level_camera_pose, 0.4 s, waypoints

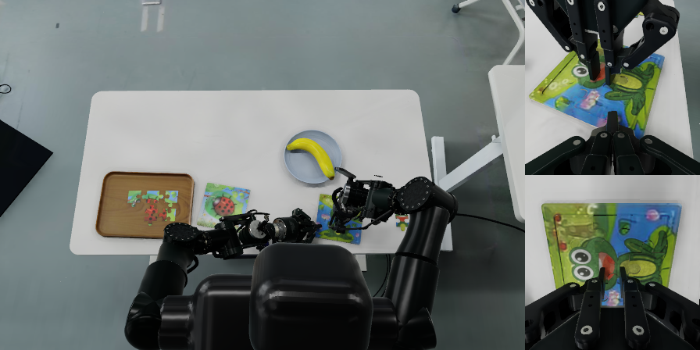R 247 1281 290, 0 100 0, -17 0 -99, 20. L 178 1278 261, 79 59 19, 23 0 -97, 0. Camera 1296, 0 95 32, 100 0 0
R562820323500600500483500401020 L545819315579559519523500403000

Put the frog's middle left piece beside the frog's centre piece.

R562821322500600500483500401017 L543822315577561519524500403000
